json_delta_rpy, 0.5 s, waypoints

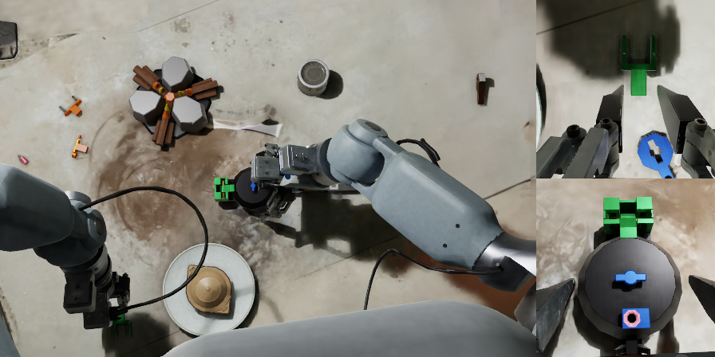R 347 16 32, 6 57 -82, 99 -10 1, 92. L 152 296 31, -37 2 -93, 3 100 0, 27. Camera 117 19 1204, 20 -3 -98, -14 -99 0

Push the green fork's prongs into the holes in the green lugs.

{"right": {"position": {"x": -0.1, "y": -0.6, "z": -0.7}, "rotation": {"roll": -0.1, "pitch": 0.1, "yaw": 0.0}}, "left": {"position": {"x": -5.5, "y": -0.3, "z": -15.9}, "rotation": {"roll": -0.1, "pitch": -0.2, "yaw": -0.1}}}
